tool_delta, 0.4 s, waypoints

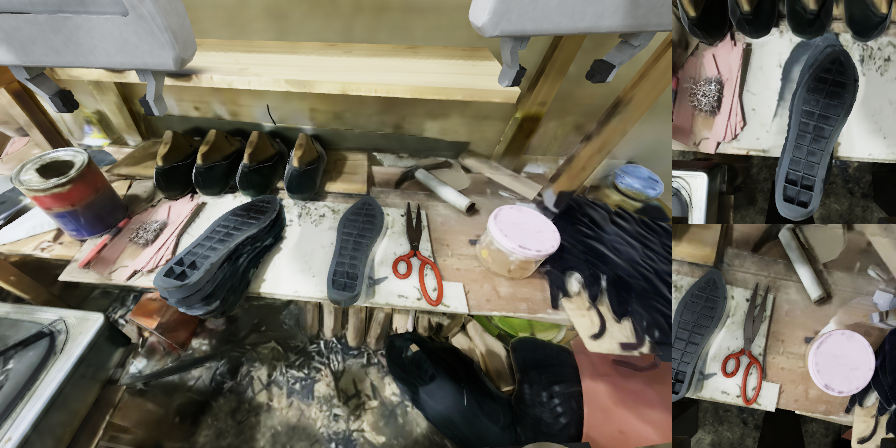R 218 109 304, 1 100 2, 100 -1 8, 78. L -226 129 283, -1 100 0, 100 1 -5, 78. Camera 437, 0 74 68, 100 0 0

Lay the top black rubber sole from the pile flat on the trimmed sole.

L490527609499482527500
